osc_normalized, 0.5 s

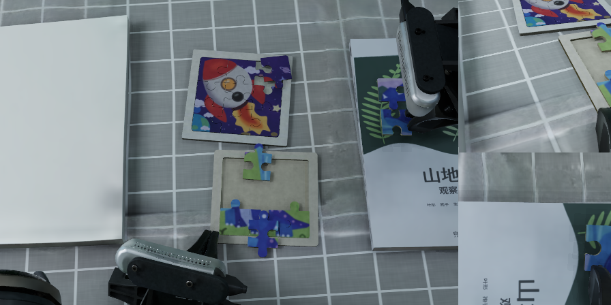R 333 -159 47, 2 39 -92, 100 4 3, 6. L 210 50 14, 88 -23 -42, -26 -97 -1, 0. Camera -25 19 711, 43 2 -90, 1 -100 -2

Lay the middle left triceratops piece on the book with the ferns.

[-0.022, -0.002, -0.074, -0.007, 0.052, 0.004, 0.98, 0.000, 0.000, 0.000, 0.000, 0.000, 0.000, 1.00]
